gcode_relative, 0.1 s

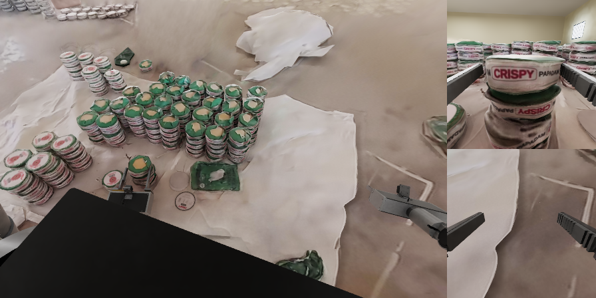R 657 -386 162, 75 1 -67, 2 -100 1, 92. L 465 521 106, 94 31 12, 31 -95 0, 92. Base. Head 20 52. Camera 142 23 848, 58 22 -78, 34 -94 -1

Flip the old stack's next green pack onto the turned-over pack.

T2 G91 G1 X5.4 Y1.3 Z0.6 A0.1 B-0.2 C0.0 S92.0
